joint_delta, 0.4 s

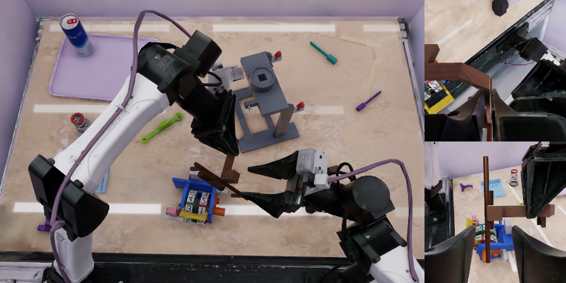R joints 28 45 24 27 -48 6, 185 -67 247, 26 96 6, 96 -26 -6, 47. L joints -37 118 121 -78 39 -28, 260 -32 226, -19 -63 -75, -16 -74 65, 6. Camera 1 -10 907, 37 3 -93, 2 -100 -2

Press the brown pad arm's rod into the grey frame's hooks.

R503488499496506501499 L500498507493502500494
